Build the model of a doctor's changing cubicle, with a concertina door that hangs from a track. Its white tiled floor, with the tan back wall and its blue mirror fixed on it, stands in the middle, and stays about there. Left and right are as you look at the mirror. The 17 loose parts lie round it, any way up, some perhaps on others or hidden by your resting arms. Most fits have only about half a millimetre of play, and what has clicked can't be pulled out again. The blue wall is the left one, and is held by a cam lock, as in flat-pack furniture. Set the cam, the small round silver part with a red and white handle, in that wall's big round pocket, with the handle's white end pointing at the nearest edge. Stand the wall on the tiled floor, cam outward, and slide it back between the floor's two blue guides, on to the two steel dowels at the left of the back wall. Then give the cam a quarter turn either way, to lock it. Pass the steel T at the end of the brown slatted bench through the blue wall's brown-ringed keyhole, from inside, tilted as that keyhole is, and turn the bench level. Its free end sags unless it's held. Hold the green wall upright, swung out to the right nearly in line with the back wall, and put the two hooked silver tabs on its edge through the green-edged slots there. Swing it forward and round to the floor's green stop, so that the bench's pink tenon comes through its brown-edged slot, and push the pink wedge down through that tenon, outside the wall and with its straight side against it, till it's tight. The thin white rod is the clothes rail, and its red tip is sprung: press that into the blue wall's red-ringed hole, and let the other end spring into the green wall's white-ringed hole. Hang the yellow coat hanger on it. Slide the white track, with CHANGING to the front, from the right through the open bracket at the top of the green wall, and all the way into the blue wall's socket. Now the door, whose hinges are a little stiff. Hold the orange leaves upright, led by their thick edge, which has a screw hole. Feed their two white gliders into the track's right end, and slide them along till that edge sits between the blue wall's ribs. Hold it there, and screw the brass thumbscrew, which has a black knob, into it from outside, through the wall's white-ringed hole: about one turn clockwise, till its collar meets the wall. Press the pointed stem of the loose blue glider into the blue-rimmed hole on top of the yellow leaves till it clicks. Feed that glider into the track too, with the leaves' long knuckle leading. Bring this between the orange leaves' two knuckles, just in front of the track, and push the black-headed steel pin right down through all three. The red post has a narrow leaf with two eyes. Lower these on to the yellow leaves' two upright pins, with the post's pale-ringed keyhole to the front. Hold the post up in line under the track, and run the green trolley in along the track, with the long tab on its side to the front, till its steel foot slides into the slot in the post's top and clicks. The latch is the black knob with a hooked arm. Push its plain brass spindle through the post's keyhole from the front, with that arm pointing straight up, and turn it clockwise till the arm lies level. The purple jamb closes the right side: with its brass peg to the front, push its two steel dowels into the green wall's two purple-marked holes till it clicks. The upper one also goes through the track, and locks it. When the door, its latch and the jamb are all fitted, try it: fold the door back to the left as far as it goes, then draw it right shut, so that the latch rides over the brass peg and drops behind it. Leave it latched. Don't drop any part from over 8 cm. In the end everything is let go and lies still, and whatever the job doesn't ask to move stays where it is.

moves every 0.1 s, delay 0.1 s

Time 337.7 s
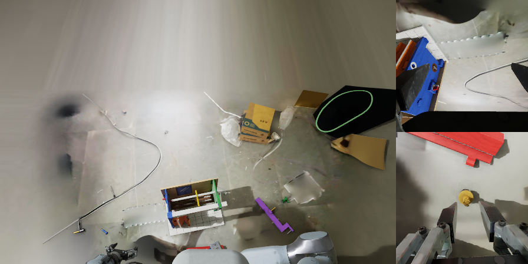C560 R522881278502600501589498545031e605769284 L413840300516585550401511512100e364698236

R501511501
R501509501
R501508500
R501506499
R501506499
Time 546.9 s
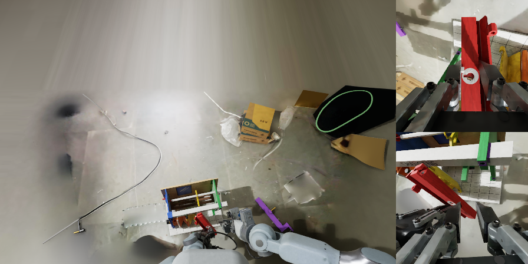C560 R519828324457583535588531535021e633742266 L509853319520586547408533478022e418789236

R498502507493504498500 L501514508504502507490
R495506508487507497500 L503524517508503513490
R487507510487507497500 L506527516508502515490
R484511506487507497500 L502523516508502515490
R488507503493504499500 L501513510505501508490
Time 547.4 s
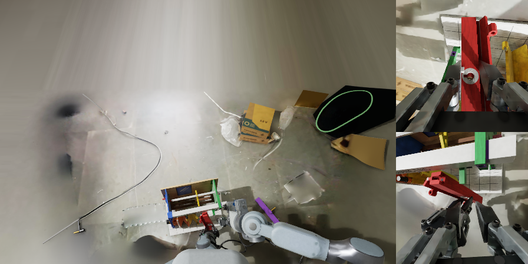C560 R515832324463591520592534519021e628747274 L510861326505582558403518484022e425792242

R497502505e496498511 L496508510506499508490
R501500503e501493507 L493504514508499509490
L496505511507499508490
L494502509505499506490
L494500506503499504490
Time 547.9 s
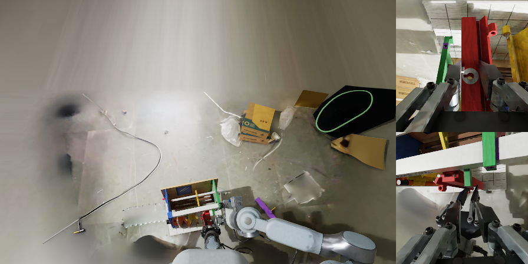C560 R514833325463591520593533518021e625748278 L507864332494575566402507484022e430794246

L494499507503499503490
L495499506503499502490
Re500495505 L495499505502499502490
Re500494506 L494498505502498503490
L496498505502499502490
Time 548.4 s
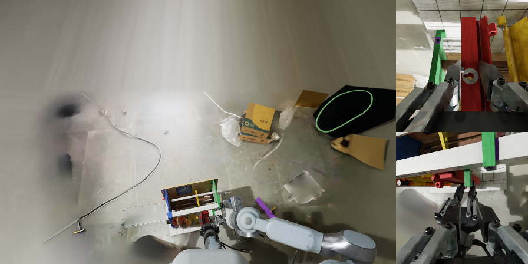C560 R514832326463591520593534518021e626747279 L504863335489572569402503481022e431794246

L499499503
Le502501495
Le503501495
hold
hold
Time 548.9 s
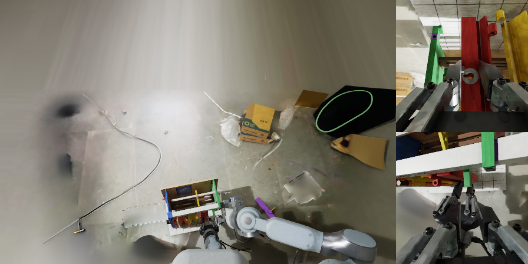C560 R514832326463591520593533518021e626746279 L503863335489571570402503481022e432794246

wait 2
L497500500
L494500500
L493500500501499500490
L494500500
L493500499
L493499500
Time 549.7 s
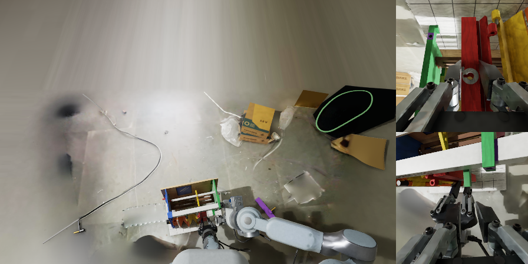C560 R514832326463591520593533518021e626746279 L501863335488570570402503481022e430794245

L496499500
hold
Le502501496
Le503501496
hold
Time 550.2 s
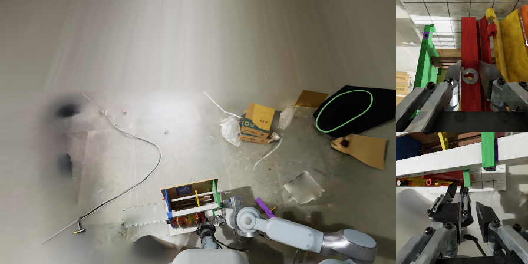C560 R514832326463591520593533518021e626746279 L499863335488570570402503481022e429793244

hold
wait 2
L501501501
L501504501
L500506501
L498507501
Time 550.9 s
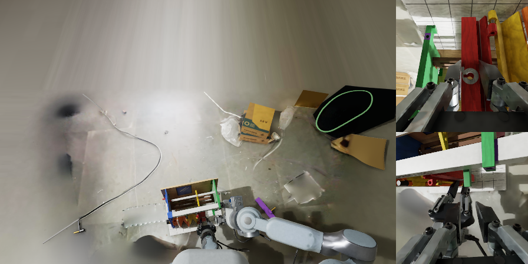C560 R514832326463591520593533518021e626746279 L500864335489570570402503481022e430794243

L499505501
L500503500
L500503499
L499503498
L499503498
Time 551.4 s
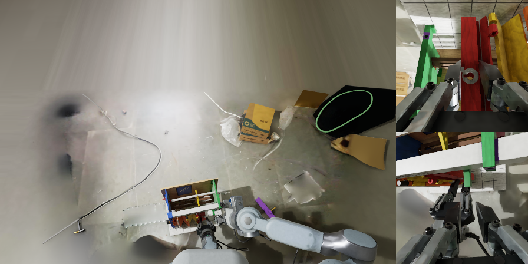C560 R514832326463591520593533518021e626746279 L500864336488570571402503481022e430794244

L500503498
L500503498
L499503498
L499503498
L500503498
L500503498
L499503498
L499503498
L500503499500500501490
L500502500
L499502500501500502490
L499502500502499502490
L500503499
L499503499
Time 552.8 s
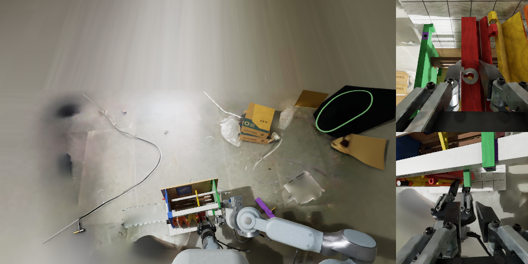C560 R514832326463591520593533518021e626746279 L500864336486568572402502480022e431794244

L499502500
hold
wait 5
L500502500
L500503500
L501504500
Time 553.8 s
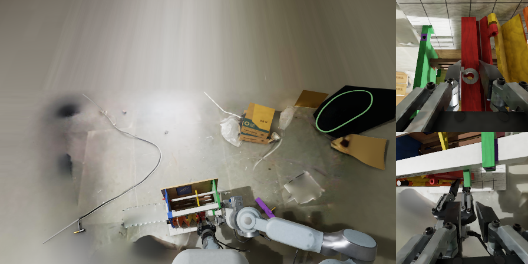C560 R514832326463591520593533518021e626746279 L500866336486568572402501480022e432794244

L501504500
L501502500
hold
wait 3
R497502508498498495500
R494504515496497491500 L500500499499500500490
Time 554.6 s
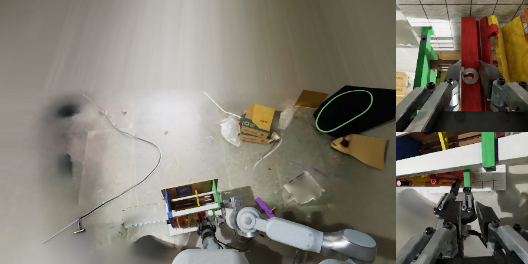C560 R514833326466592517593531518021e624747282 L500866337486568572402501480022e432794244

R492501516498498493500
R496503514499499495500
R497505511499498496500e487496520
R497504509499498497500e490493518
R499505506
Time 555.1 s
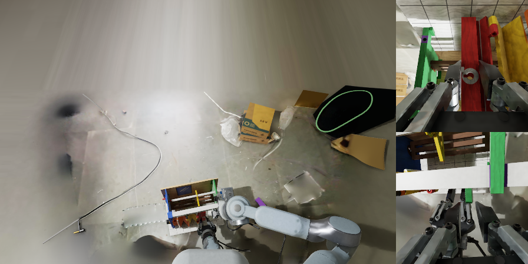C560 R512835332474596513595523520021e617748291 L500866336486568572402501480022e432794244

R499507503
R499507501
R498507500e497496506
R498507500e497495508
R499506502
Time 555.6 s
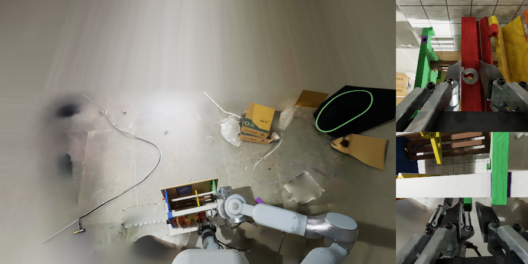C560 R511838333474596513595523520021e615747294 L500866336486568572402501480022e432794244

R499503501500500500495
R499501501500500500495
hold
hold
hold
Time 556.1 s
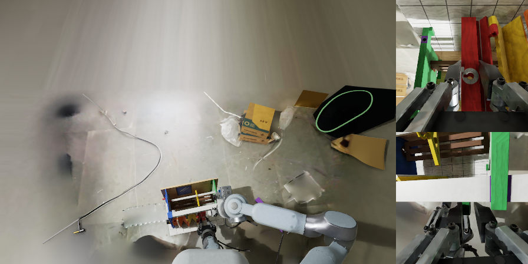C560 R511839333474596513595523520017e614747295 L500866336486568572402501480022e432794244

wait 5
R495500498 L501500500
R489500497
R487500496
R487501496
R489502496
R490502496e492499509
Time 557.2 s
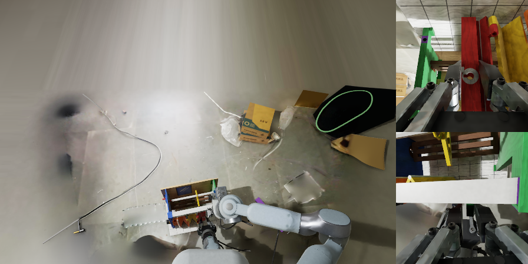C560 R505839333474596513595523520017e611749298 L500866336486568572402501480022e432794244

R495502496e495497507
R496500499
R496500499
R495500498
R495501498
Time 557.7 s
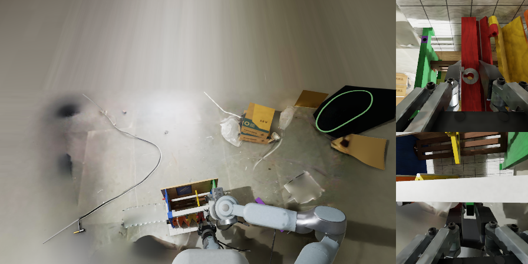C560 R502839332474596513595523520017e608749300 L500866336486568572402501480022e432794244

R495501498
R495501498
R496500498
R497500498
R498500498
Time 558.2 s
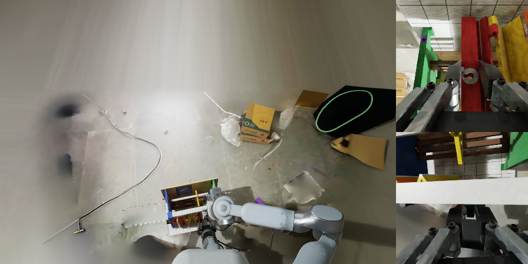C560 R501839332475596513595522520017e607749301 L500866336486568572402501479022e432794244

R498500498
R498500498
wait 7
R499500500
R497500499
R496500499
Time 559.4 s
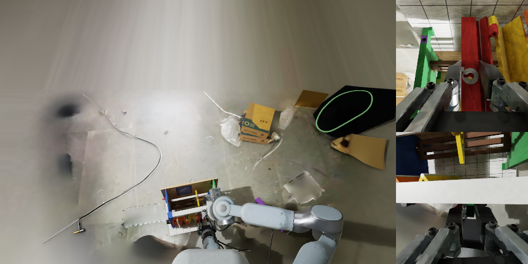C560 R500839331475596513595523520017e607750301 L500866336486568572402501479022e432794244

R496500499
R496500499
R496500499
R496500499
R498500499
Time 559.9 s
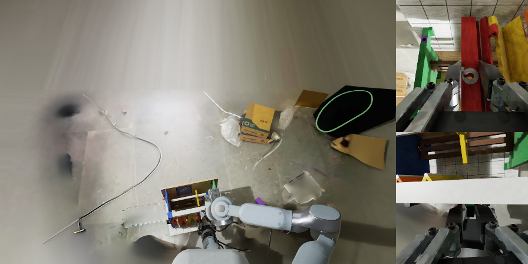C560 R499839331475596513595522520017e605750302 L500866336486568572402501479022e432794244

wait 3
R497500499
R496500499
R496500499
R496500499
R497500499
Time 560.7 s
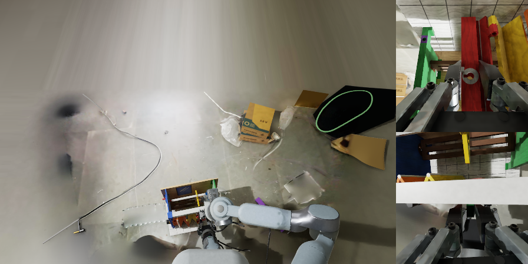C560 R498839331475596513595522520017e605751302 L500866336486568572402501479022e432794244

R497500499
R498500499
R498500499
R498500499
R498500499
R498500499
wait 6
R497500499
R496500499
R495500499
R494500498
R495499498
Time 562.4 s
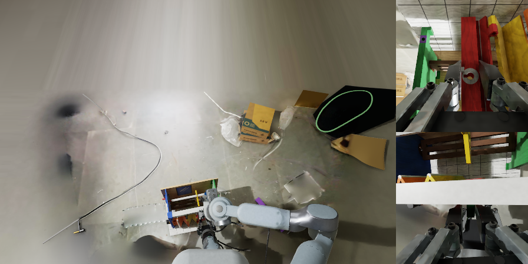C560 R497840331476596513596522519017e604751303 L499866337485568572402501479022e432794244

R496499498
R496499498
R496499498
R496499498
R496499498
R496499498
R496499498
R496499498
R496499498
R496499498
R496499498
R496499498
R494499498
R492499497
R492499497
R493499497 L503500500
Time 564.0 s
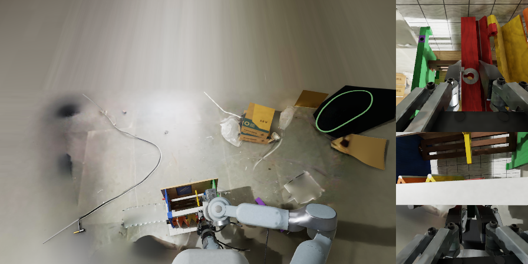C560 R497840331476596513596521519018e603751303 L499866337485568572402500479022e432794244

R494499498 L503500500
R495499498 L503500500
R495499497 L504500500
R495499497 L504500500
R495499497 L503500500
R495499497 L503500500
R495499497 L504500499
R495499497 L503500499
R495499497 L503500500
R495499498 L504500500
R495499497 L504500500
R497499498 L503500500
R500499499 L503500500
R503499499 L504500499
R505499500 L503500499
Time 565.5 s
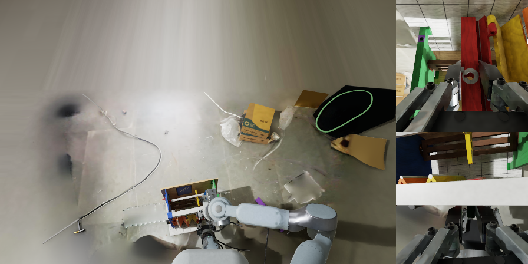C560 R497840331475596513596522519018e604751303 L499866337485568572402501479022e432794244

R507499501 L502500500
R508499502
R510499503
R511499505
R508500505
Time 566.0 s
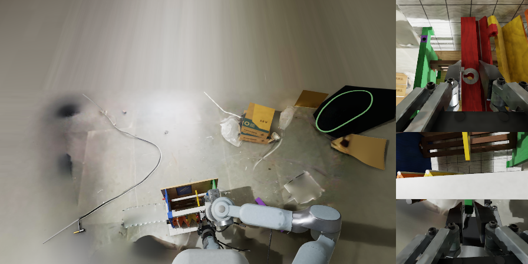C560 R499839330474596512595524520017e606750301 L500866336486568572402501480022e432794244

R505499505
R504499505
R504499505
R504500505
R504500505
R503500504
R503500504
R503500504
R503500503
R502500502
R502500502
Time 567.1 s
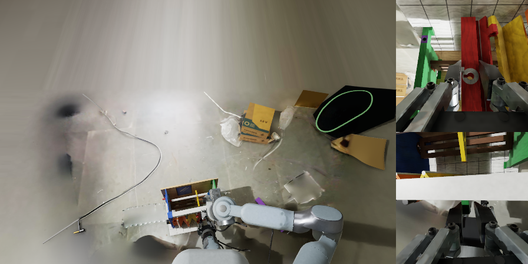C560 R500839331474596512595523520017e607750301 L500866336486568572402501480022e432794244

R501500502
R501500502
R501500502
R501500501
R501500501
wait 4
R503500502
R505500502
R504500502
R503500502
R502500501
R502500501
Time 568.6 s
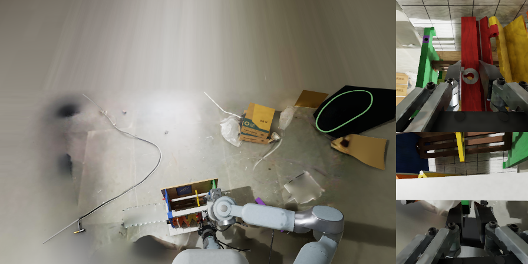C560 R501839331474596512595524520017e608749301 L501866336486568572402501480022e432794244

R502500502
R502500501
R502500501
R502500502
R502500501
R502500501
R502500502
R502500501
R502500501
R504500502
R506500502
R506500502
R505500502
R504500502
R504501502
R503501502
R503501502
R504501502
R504501502
R503501502
R503501502
R504501502
R504501502
R503501502
R503501502
R504501502
R501501501
R498501500
R497501500
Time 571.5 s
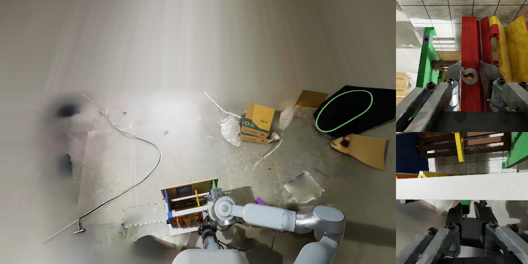C560 R501839331474596513595523520017e608749301 L500866336486568572402501480022e432794244

R496501500
R495501499 L502500500
R496501499500501500504 L502500499500500500514
R498501498 L503500499
R499501497 L503499500
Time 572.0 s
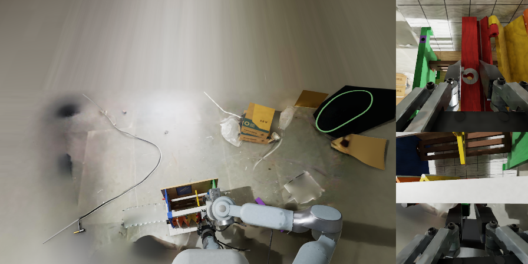C560 R500839332475596514595522520019e606750301 L499866336485568571402500479031e432794244

R498501497 L505498500501501499496
R498501497 L505498500501501499494
R498501497 L505499500500501499495
R498501497 L506499499
R498501497 L506499500
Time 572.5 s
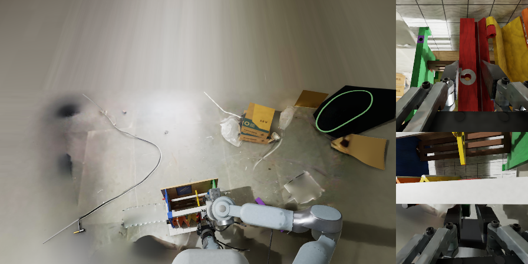C560 R500839332475596514595522520020e606750301 L499866336485568572402500479028e432794244

R499500497 L505498500
L505498500
L506498500
L506498500
L506498500
L506498500
L506498500
L505499500
L503499500
L502499499
L502499500
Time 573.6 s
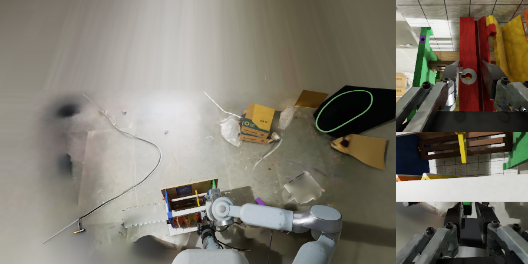C560 R500839331475596513595523520020e606750301 L500866337485568572402501479028e432794244

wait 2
L504491489
L506481479
R505489495 L500482476499499498512
R510478489 L490487479498498496512
R511479490501498500540 L476497484497495496509
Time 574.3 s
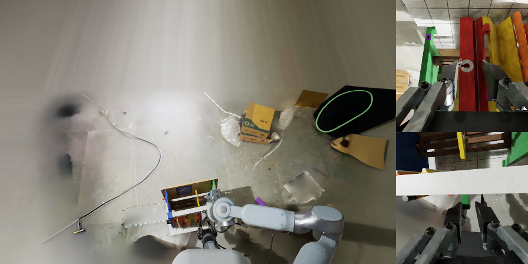C560 R502836328475596512596523519020e609749300 L499860329486570570402503478037e429793239

R511486491502497501540 L468504487496493496500e484493476
R511492492502498500540 L469506490497494496500e487493476
R507504495506494501540 L468506489497493496500
R504514499510489502540 L466506488496492497500
R505516495507490501527 L474504492497493498500
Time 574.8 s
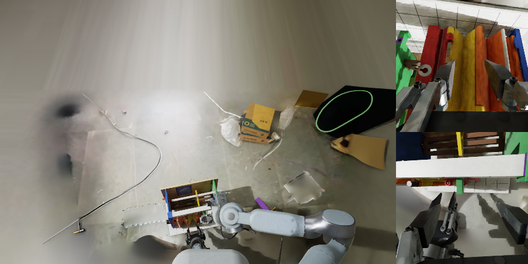C560 R506834327471594520593522530089e615746296 L483863323483575563406507466039e421790230

R505517495507490501512 L473503493498493498500
R504518499509488502500 L469504491498491498500e495493480
R506516496506492500500 L474503494498493499500e499495480
R507516497507492500500 L475504494498493499500
R505518500509488502500e507494496 L469504495498491499500
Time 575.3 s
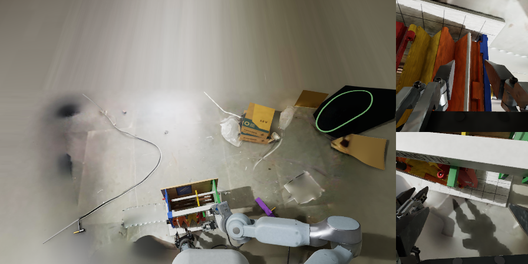C560 R506840326464589528585519549101e619746291 L470865320477578558411507455039e417787223

R507518497506491500500e505493498 L473503496499492500500
R508516500507492500500 L472502498499492500500
R505515502510489502500 L468504497499490499500e500496487
R509516500507492500500 L469502499499492500500e503497487
R509517498506491500500 L471503498499491500500
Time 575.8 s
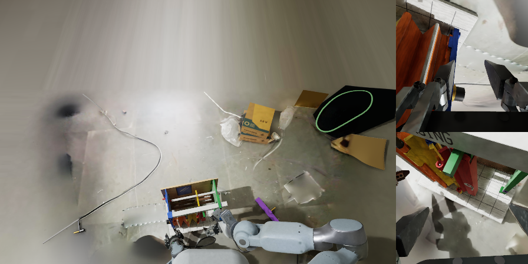C560 R509848326457584533575512565101e622744288 L455867319469580552419506442039e415785220

R506517501508488502500 L468503500499490499500
R509517500507491500500 L471503501499491500500
R509516501507492500500 L469503501499491501500
R506516500508489502500 L467504500499490500500
R509517500506491500500 L468503502499491500500e505500494
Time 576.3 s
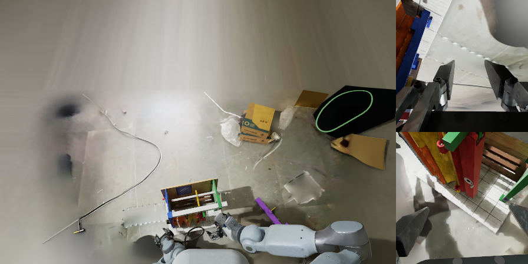C560 R509854326447577536560504580101e623743287 L441869319463581544429506429039e415784218

R510516500506492500500 L467503502499491500500e506501495
R506513501507491501500 L466505501499489499500
R509517500507490500500 L460505502499488500500
R508516501507490500500 L459505502499488500500
R507515501506490501500 L459504503499488500500
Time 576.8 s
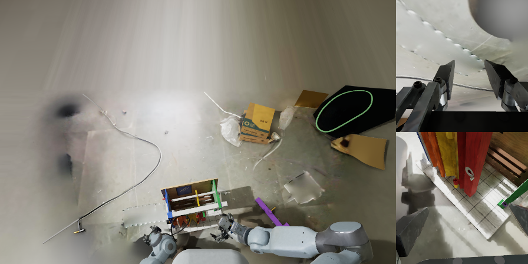C560 R512860326440572535546494589101e623744287 L424871320457583535443505418039e416785218

R506514501506490501500 L459504503499488500500
R506512501505494500500 L471502503500492500500
R506511500505494500500 L471502502499492500500e505503504
R505512499506491501500 L467504501499489500500e506505506
R507515501506490500500 L460504502499487500500
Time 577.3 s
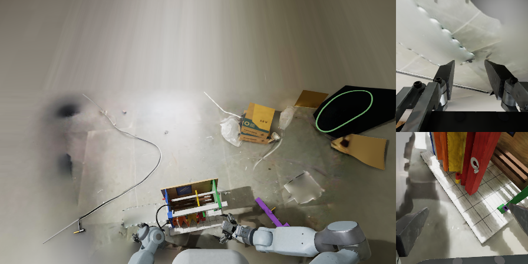C560 R513865325433566533532486594101e622745288 L408873322452584526458504409039e416786220

R506512502504493499500 L472503501499492500500
R505510502505493500500 L472503501499492500500
R505510501506491501500 L467504501499490499500
R508514500506490501500 L460504502499488499500
R506511501504494500500 L471502501500492500500
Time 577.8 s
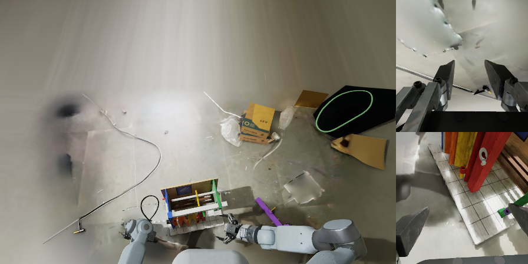C560 R515869325427562528517477596101e620747289 L392875323450585516475503403039e416787226

R505507501 L471502500499492500500
R501502500 L468504500499490499500
L459502502499488499500
L471502501500492499500
L471502500500492500500
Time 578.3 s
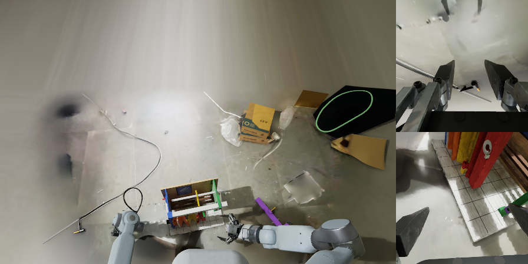C560 R516871325427562528516476596101e619747290 L377876324450586508490503401039e415787232

L468504500499491499500
L461503501499489499500
L471501501500492500500
L473503499500492499500
L469505499499490498500
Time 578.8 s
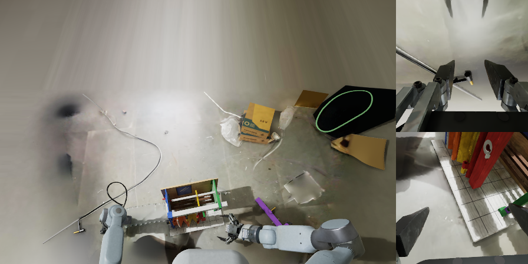C560 R516871325427562528516476596101e619747290 L364878325452588500504502400039e412787240

L461502500499489499500
L472501501500492500500
L478502499500493499500
L480503499500493499500
L478501500500494499500
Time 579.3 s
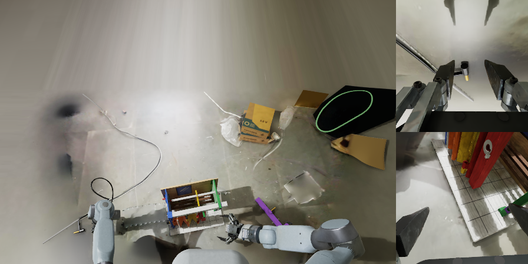C560 R516871325427562528516476596101e619747290 L350879325454588492519501402039e410786249

L484501500500496499500
L487501499500496500500
L490501499500497500500
L491500499500497500500e493496506
L491500499
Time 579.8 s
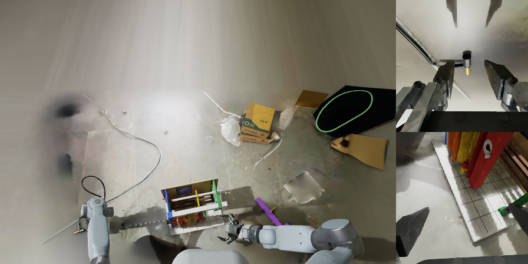C560 R516871325427562528516476596101e619747290 L344879325455589489525501403039e408784254

L491500500500498500500
L493501500500497499500
L494500500
L496500500
hold
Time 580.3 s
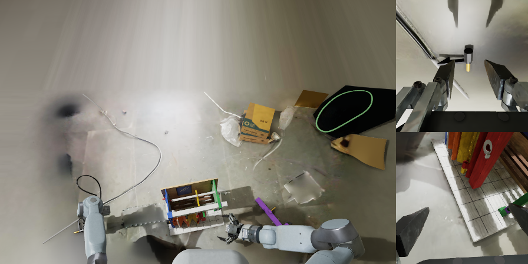C560 R516871325427562528516476596101e619747290 L341879325456589488528501404039e406783256

hold
hold
hold
L493508498502499501486
L489515497504499501486
L489516493503498501490
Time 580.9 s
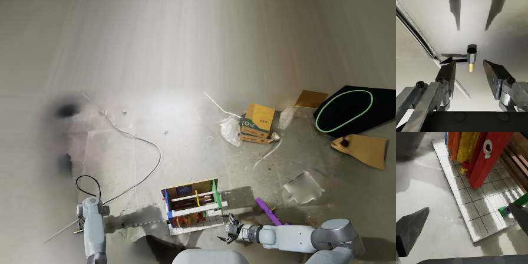C560 R516871325427562528516476596101e619747290 L339882326455589491528505404028e406783256

L492514493
L494512495
L496510497
L497507498
L497507498
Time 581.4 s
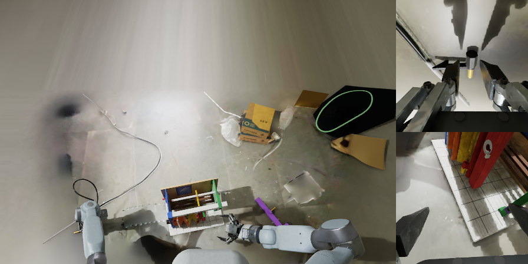C560 R516871325427562528516476596101e619747290 L336887324455589491530506405026e406783258

L497507499
L498506498
L498505498
L498505499
L499503500
